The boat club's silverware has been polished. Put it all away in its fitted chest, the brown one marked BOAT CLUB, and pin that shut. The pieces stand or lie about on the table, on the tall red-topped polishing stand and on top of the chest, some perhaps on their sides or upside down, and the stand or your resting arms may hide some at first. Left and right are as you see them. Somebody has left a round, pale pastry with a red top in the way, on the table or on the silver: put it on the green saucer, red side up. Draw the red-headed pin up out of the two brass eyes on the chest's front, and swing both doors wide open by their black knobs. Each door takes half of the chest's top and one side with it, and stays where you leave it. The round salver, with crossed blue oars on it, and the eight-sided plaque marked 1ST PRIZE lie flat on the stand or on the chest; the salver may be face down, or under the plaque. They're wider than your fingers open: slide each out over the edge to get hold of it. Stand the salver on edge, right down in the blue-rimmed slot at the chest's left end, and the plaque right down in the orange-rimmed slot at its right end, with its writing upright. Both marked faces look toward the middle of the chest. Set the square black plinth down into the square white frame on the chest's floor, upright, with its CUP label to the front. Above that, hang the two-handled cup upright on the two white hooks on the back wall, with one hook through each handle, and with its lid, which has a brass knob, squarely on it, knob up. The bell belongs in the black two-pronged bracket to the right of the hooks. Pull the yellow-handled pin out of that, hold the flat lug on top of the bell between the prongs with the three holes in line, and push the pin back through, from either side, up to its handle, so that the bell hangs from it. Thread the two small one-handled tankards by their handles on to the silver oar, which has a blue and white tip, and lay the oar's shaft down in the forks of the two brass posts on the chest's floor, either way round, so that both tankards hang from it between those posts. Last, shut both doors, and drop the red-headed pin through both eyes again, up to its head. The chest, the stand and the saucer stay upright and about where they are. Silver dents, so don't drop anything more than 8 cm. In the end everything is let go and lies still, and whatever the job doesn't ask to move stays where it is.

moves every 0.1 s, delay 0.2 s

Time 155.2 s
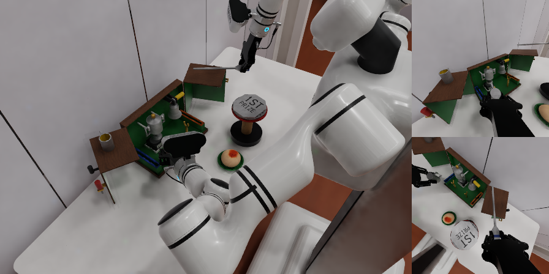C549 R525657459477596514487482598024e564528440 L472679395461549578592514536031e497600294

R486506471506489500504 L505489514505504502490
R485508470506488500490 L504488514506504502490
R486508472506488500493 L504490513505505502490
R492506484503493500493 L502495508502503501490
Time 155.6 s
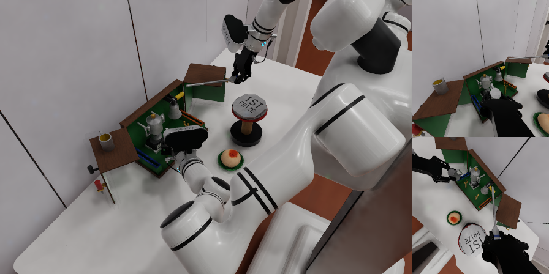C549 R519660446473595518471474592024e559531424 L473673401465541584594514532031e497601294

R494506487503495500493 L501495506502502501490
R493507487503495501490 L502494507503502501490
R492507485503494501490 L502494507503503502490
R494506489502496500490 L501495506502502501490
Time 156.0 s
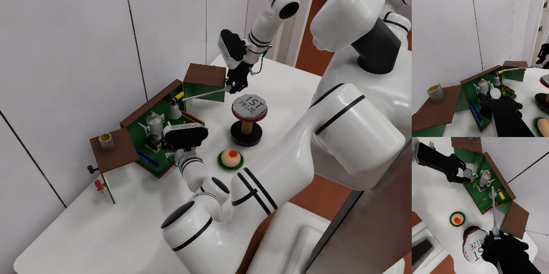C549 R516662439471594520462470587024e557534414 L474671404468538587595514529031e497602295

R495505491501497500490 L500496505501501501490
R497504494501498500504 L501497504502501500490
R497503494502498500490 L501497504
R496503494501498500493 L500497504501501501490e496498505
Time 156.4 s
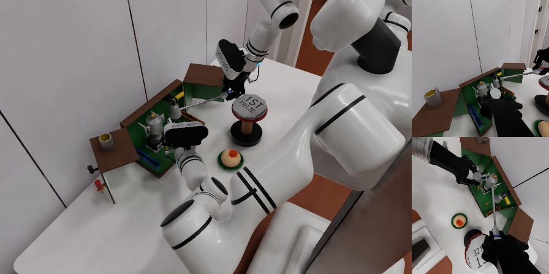C549 R514664436470593521458468585024e557537409 L474670406469536588595513528031e497602295

R498503494501498500493 L501497504
R498503495501498500493 L499496504501501501490
R498502496 L499497502
R499501498 L499498501
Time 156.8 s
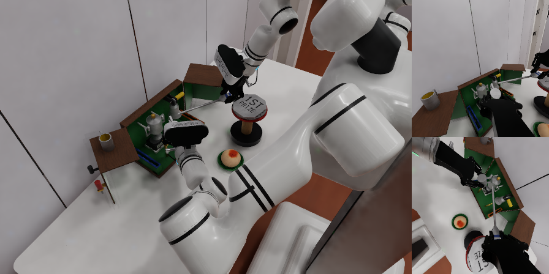C549 R512665433469593521455466583024e557538406 L475669407470535589595513527031e496602296

hold
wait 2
L501499503500501499490
L504499506499502498490
L509500507
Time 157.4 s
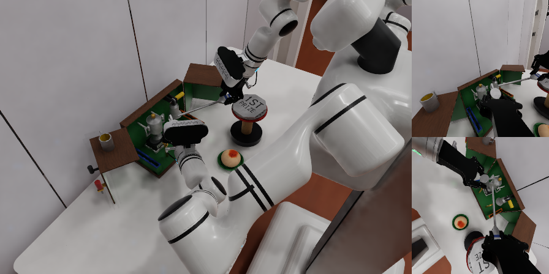C549 R512665433468593521455466583024e557539405 L475668408471534589596513526031e496602297

L513500508
L516501508
L516500508
L518500510
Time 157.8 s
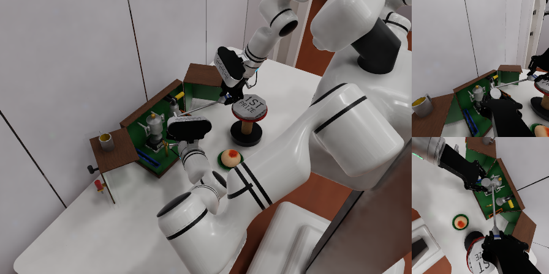C549 R512665433469593521455466583024e557539405 L479669411472536589596514524031e495603298

L522500512
L526500513
L526500513
L516500509
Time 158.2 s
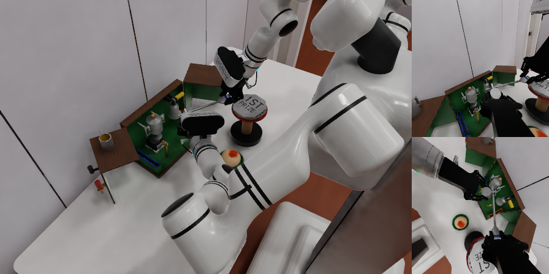C549 R512665433469593521455466583024e557539405 L487669415472536589596514524031e496606301

L514499508
L515499508
L518499509
L510500505
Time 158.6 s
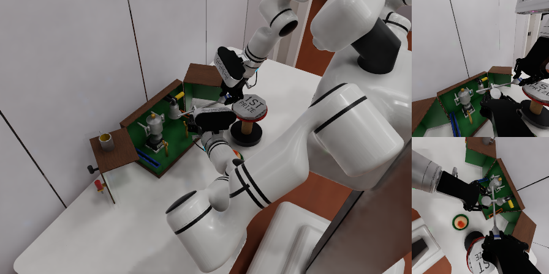C549 R512665433469593521455466583024e557539405 L494669418472536589596513525031e497610304

L508500505
L508500505
L509499505
L508499504
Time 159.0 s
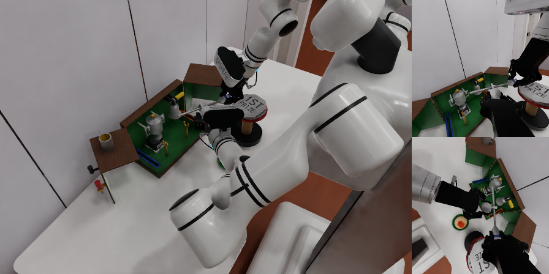C549 R512665433469593521455466583024e557539405 L498669420472536589596513525031e498613306

L508499504
L508499504
L508499504
L505500503
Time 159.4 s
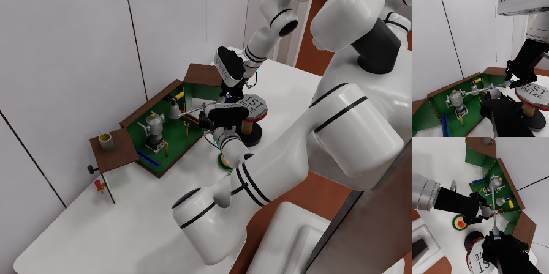C549 R512665433469593521455466583024e557539405 L500669422472536589596513525031e499614307

L503500502
hold
hold
hold
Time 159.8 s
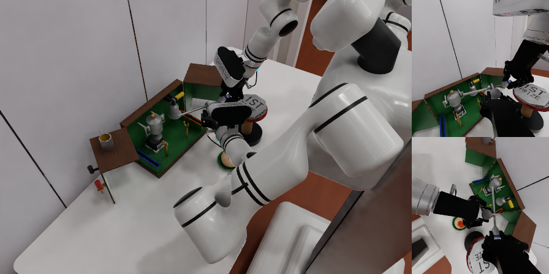C549 R512665433469593521455466583024e557539405 L502669422472536589596512525031e499615308

L500500500500500500514
L500500500500500500510
L500500500500500500506
hold
hold
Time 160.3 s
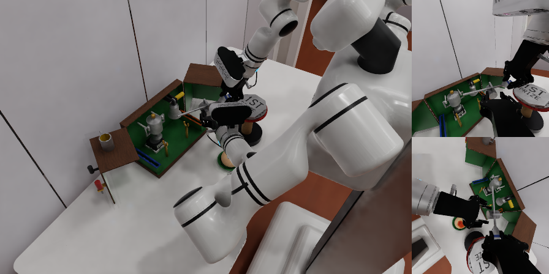C549 R512665433469593521455466583024e557539405 L502669422472536589596512525041e499615308

hold
L503497492
L505493485
L504493480
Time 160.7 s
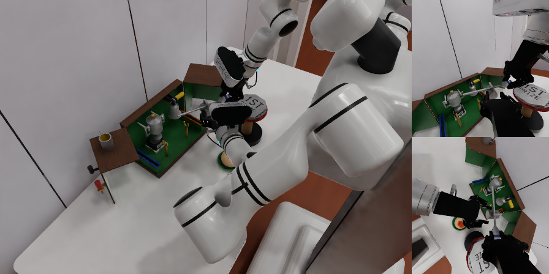C549 R512665433469593521455466583024e557539405 L502668422473535589596512525041e499614307

L502493479
L488493481496498499507
L473492482494497497507
L466490483493497497505
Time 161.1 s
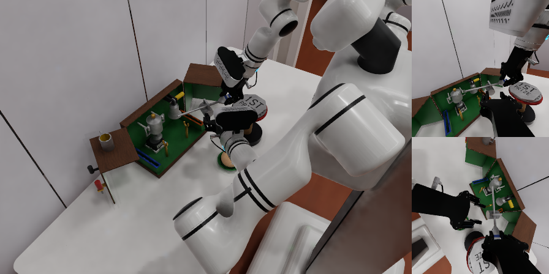C549 R512665433469593521455466583024e557539405 L503665414473538588596511525043e498609302

L480495488495499498500
L480494489496499498500
L476493486494499496500
L467489483493498498500
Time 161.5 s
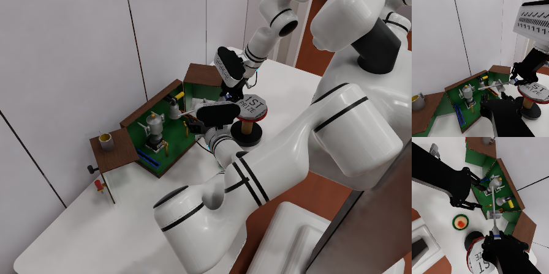C549 R512665433469593521455466583024e557539405 L493662408472546585596508527047e493596299

L480493489496499499500
L480494489496499498500
L475493486494499496500
L465489483493498498500
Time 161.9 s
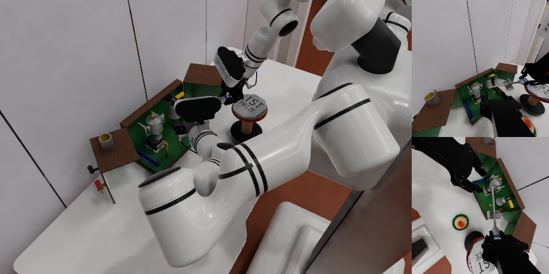C549 R512665433469593521455466583024e557539405 L484660403473553581596505528047e491582297

L480493489495499499500
L480493489495499499500
L476492486494498496500
L465489483494497497500
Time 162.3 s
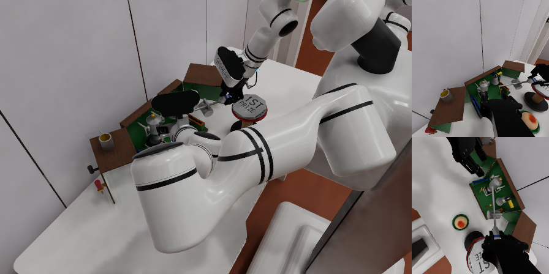C549 R512665433469593521455466583024e557539405 L474657398474560575595504530047e491570296

L480493490496499499500
L481494490496499499500
L476495488495499496500
L465492485494498497500
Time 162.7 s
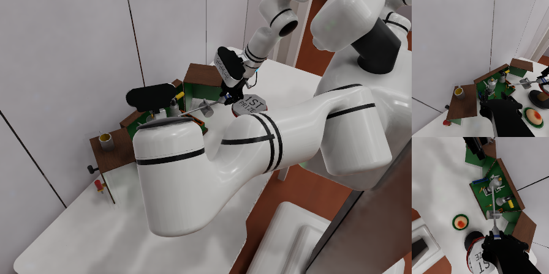C549 R512665433469593521455466583024e557539405 L464654392474567570595503532047e493561297

L483495491496500498500
L483497493498500499500
L474502490497499497500
L469502488496498497500
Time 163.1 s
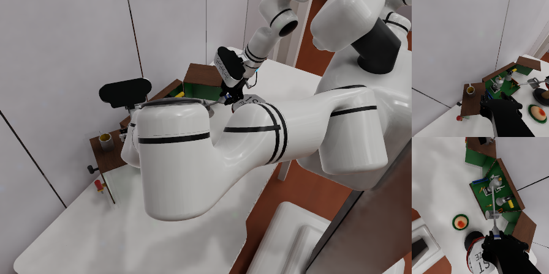C549 R512665433469593521455466583024e557539405 L453652388475571566594502534047e493557298

L486502495497500498500
L489503497
L486504496499500498500
L486505495
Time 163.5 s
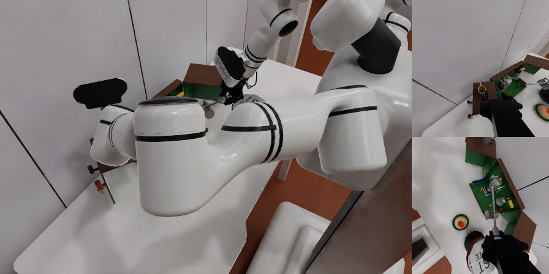C549 R512665433469593521455466583024e557539405 L443652384475574562594502535047e492559300

L492504498
L494504498499500499500
L494504497
L495502499
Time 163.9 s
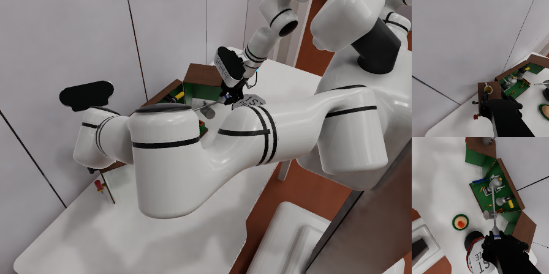C549 R512665433469593521455466583024e557539405 L437654382475575561593501536047e490562301

L495502499499500499500
L496503498
L496501500
L498501500
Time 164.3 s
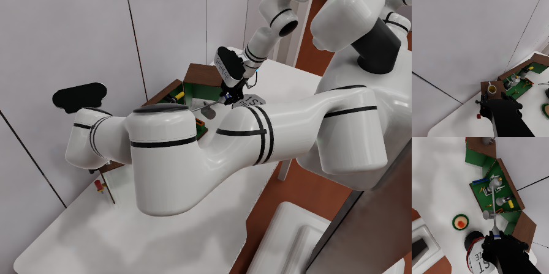C549 R512665433469593521455466583024e557539405 L435655381475576560593501537047e490563302

hold
hold
hold
hold
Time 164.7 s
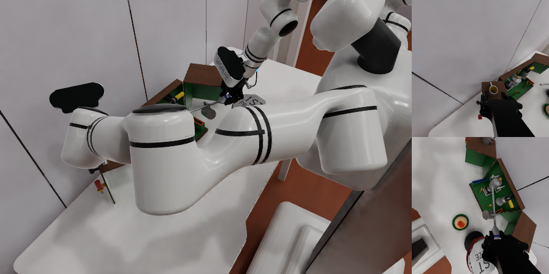C549 R512665433469593521455466583024e557539405 L434655381476576560593501536047e489563302

hold
hold
hold
hold
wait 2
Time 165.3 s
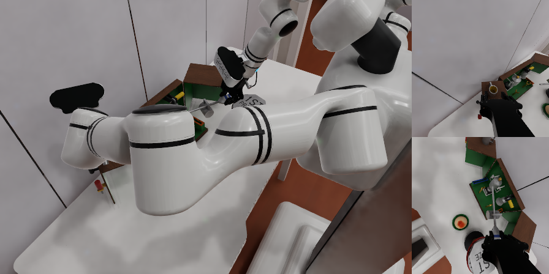C549 R512665433469593521455466583024e557539405 L434655381476576560593501536047e489563302

hold
hold
hold
hold
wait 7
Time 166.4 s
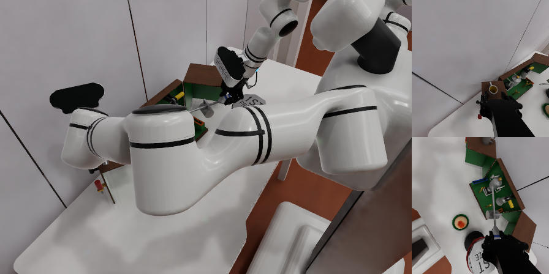C549 R512665433469593521455466583024e557539405 L434655381476576560593501536047e489564303

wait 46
L498509507
L496516513500501500500
L500513512
L500510509
L497510509
L499507506500501500476
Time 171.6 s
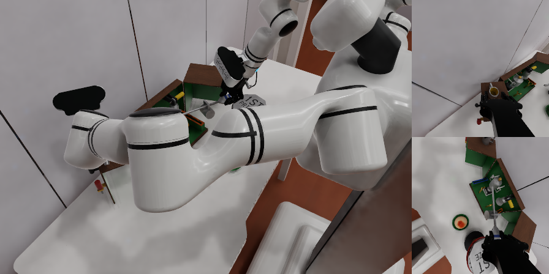C549 R512665433469593521455466583024e557539405 L433660385477576560593500536047e487568306

L501502503500501500476
L499499501500500500486
L500500500500500500493
L500500500500500500493
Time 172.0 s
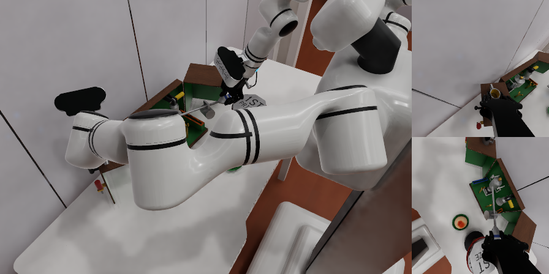C549 R512665433469593521455466583024e557539405 L432662386477576560594500535031e487570307

L500500500500500500493
L500487500
L500475500
L497479501
L498493500
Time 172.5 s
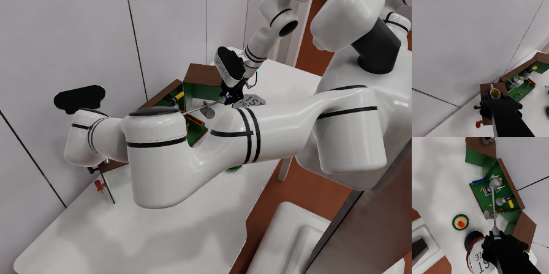C549 R512665433469593521455466583024e557539405 L433657386478576561594500535031e487568307

hold
hold
hold
hold
